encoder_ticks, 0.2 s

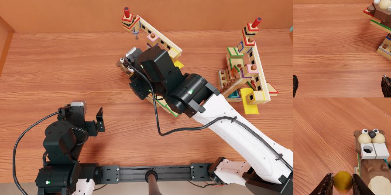R joints 45 90 92 -44 -2 0, 314 69 300, 51 54 -67, 72 -69 -1, 19. L joints -1 27 35 -40 2 1, 225 239 215, 85 -5 -52, -5 -100 1, 96. Camera 60 34 796, 34 -1 -94, -3 -100 0
2561,3074,3093,1550,2029,2044,19,2040,2353,2445,1596,2072,2056,96

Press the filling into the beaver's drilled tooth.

2516,3149,3119,1564,1986,2011,0,2040,2353,2445,1596,2072,2056,96
